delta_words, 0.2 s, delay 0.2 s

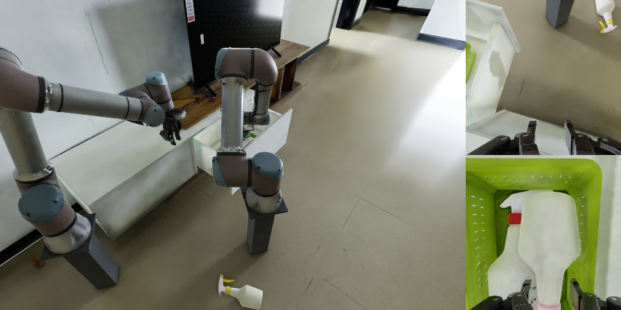R 47 1044 1242, 11 99 13, -76 0 65, 47. L -269 773 899, 10 99 -5, -41 -1 -91, 36. Camera 1314, 0 69 72, 100 0 0

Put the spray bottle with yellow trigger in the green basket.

R up 13 tipaway 0 open 1 L right 0 close 1
